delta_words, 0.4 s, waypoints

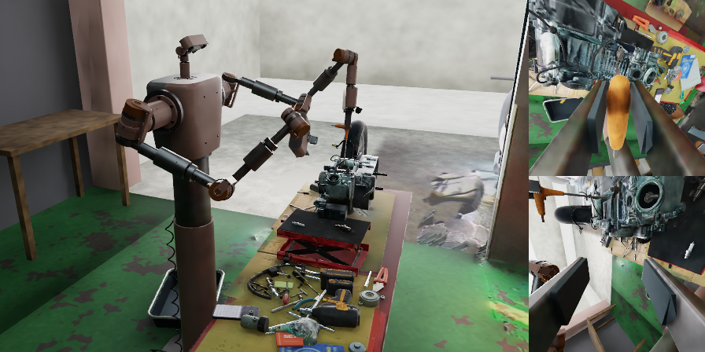R 166 524 1766, 30 61 74, -19 79 -58, 47. L 357 495 1981, -7 96 -28, -5 -29 -96, 19. Camera 1049, 0 34 94, 100 0 0

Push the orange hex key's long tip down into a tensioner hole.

R right 1 up 4 away 1 tipaway 0 open 1 L right 5 down 12 near 4 tipaway 1 ccw 1 close 14
